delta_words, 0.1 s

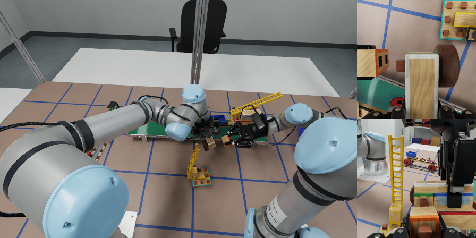R 227 685 496, -93 33 -16, -20 -10 97, 32. L 148 692 533, 30 94 15, -93 32 -17, 32. Camera 897, 1 74 67, 100 -1 0

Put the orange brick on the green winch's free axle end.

R left 9 up 6 away 1 tipnear 2 tipleft 1 close 32 L close 32
